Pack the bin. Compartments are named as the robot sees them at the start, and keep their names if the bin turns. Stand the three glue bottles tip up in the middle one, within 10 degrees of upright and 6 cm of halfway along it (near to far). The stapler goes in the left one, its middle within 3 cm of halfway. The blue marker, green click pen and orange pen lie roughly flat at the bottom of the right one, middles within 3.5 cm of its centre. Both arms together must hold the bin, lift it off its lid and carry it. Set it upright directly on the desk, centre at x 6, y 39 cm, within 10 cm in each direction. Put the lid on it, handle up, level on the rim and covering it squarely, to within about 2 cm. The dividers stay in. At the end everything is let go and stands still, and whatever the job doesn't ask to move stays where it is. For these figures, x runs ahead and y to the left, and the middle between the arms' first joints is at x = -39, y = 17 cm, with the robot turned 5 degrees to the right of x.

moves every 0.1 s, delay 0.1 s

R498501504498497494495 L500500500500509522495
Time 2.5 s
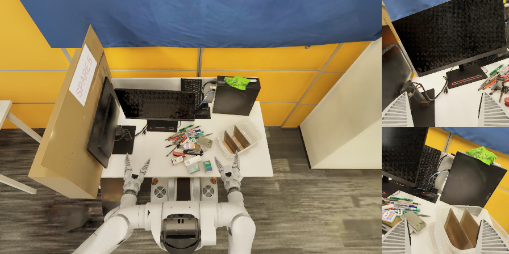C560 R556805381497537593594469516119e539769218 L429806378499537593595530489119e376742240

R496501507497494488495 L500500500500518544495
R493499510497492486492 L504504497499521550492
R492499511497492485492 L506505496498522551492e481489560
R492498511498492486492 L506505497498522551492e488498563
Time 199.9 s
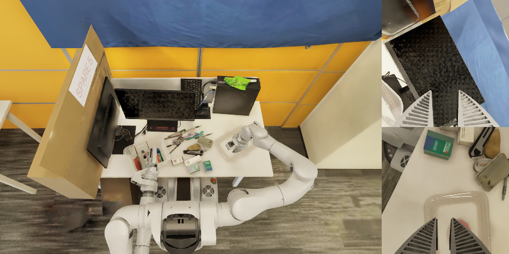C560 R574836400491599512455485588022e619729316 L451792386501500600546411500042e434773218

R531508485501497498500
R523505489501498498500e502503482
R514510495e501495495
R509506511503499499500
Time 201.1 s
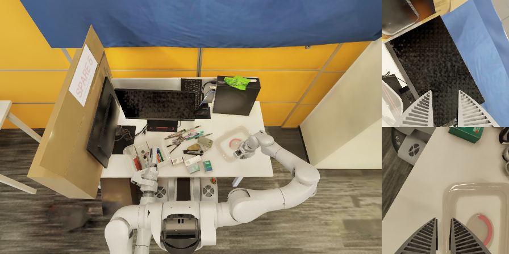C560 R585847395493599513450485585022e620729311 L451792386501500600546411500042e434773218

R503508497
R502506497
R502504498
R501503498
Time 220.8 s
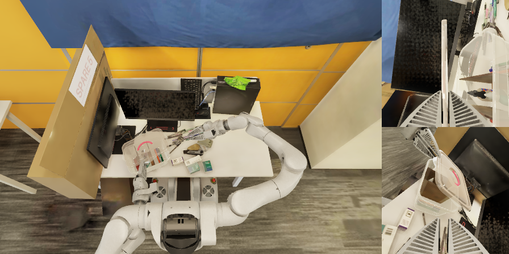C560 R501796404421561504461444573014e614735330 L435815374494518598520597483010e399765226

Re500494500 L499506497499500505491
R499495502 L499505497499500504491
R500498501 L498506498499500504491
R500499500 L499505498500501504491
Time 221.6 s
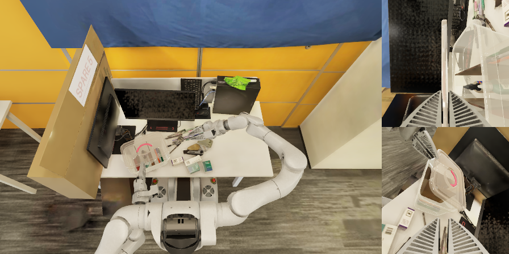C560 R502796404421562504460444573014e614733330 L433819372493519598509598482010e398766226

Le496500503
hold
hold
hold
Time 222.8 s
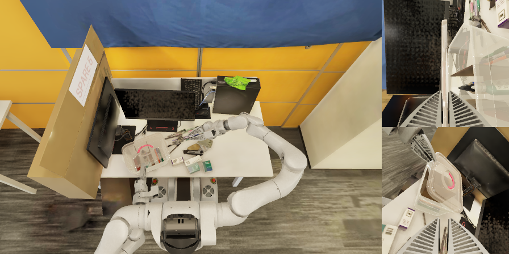C560 R502796404421561504460444573014e614733330 L434823372494520598508598481010e398767228

L504504493501500500491
L503506493502500501491
L502509493502500502491
L502505496
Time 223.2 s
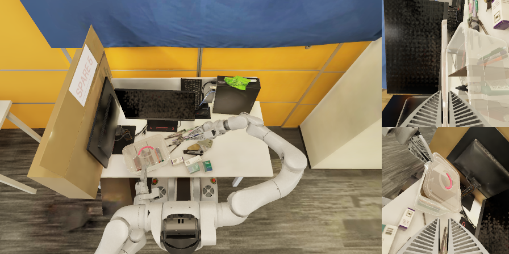C560 R502796404421561504460444573014e614733330 L435825370493518598508598483010e399768228

L502504499502501501491
L502505500503501501491
L501506499503500501491
L501506499
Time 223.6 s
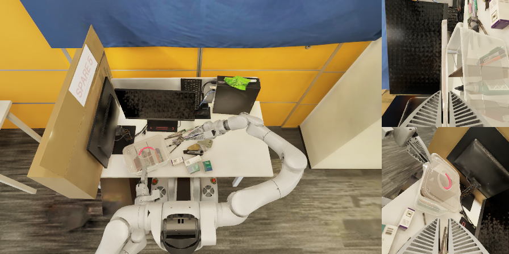C560 R502796404421561504460444573014e614733330 L435827369494514599506599486010e400770228

L501506500502500501491
L501505500
L501503500
hold
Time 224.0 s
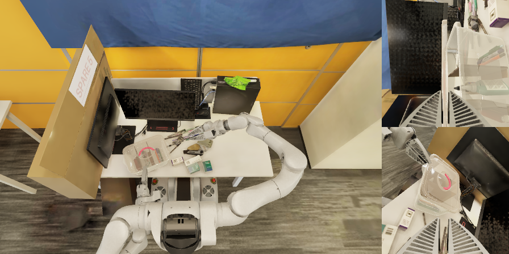C560 R502796404421561504460444573014e614733330 L436829369493511599505599489010e401771229

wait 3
L500501500500500500514
L500501500500500500509
L500501500500500500507
hold
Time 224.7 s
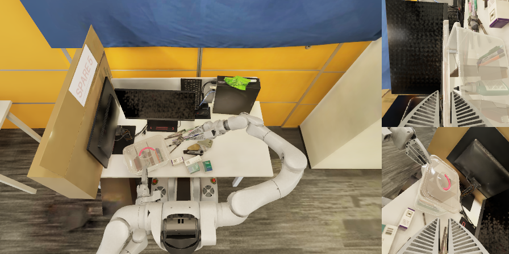C560 R502796404421561504460444573014e614733330 L436829369493511599505599489018e401771229

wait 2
L500499494
L501499488
L501500484
L501499483
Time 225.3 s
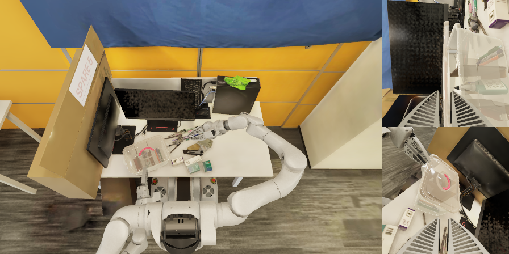C560 R502796404421561504460444573014e614733330 L436828367493511599505599489018e401770227

L501497479
L501496477
L501497481
L502487481
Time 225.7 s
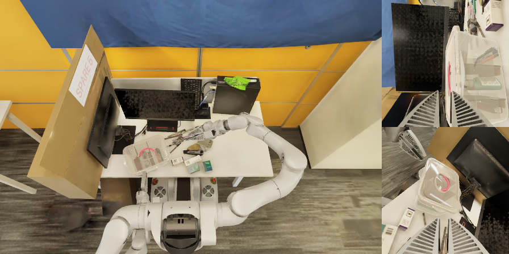C560 R502796404421561504460444573014e614733330 L436827359493511599505599489018e401765224

L502477478
L501485485e491483497
L500497493e492494502
hold
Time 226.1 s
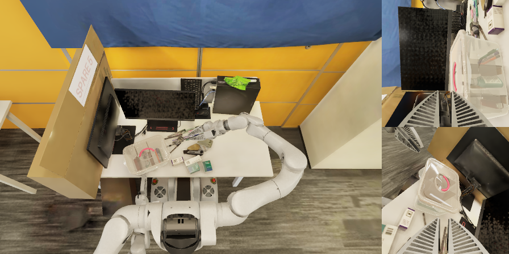C560 R502796404421561504460444573014e614733330 L437821353493511599505599489018e399758221

hold
hold
hold
hold
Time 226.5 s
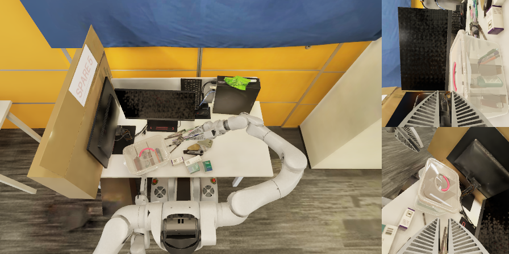C560 R502796404421561504460444573014e614733330 L437821353493511599505599489018e399758222

hold
hold
hold
hold
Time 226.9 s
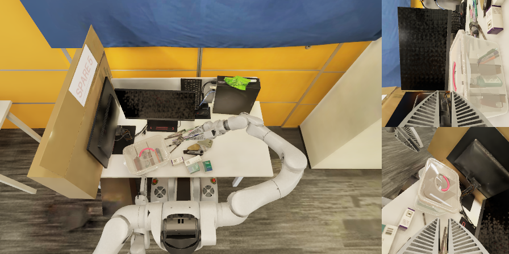C560 R502796404421561504460444573014e614733330 L437821353493511599505599489018e399758222

hold
hold
hold
hold
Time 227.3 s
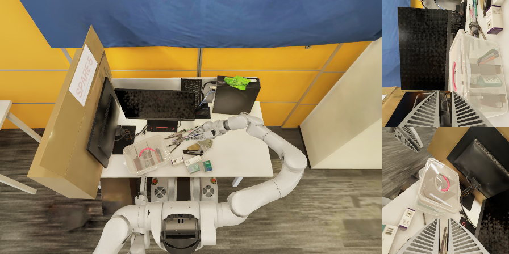C560 R502796404421561504460444573014e614733330 L437821353493511599505599489018e399758222

done
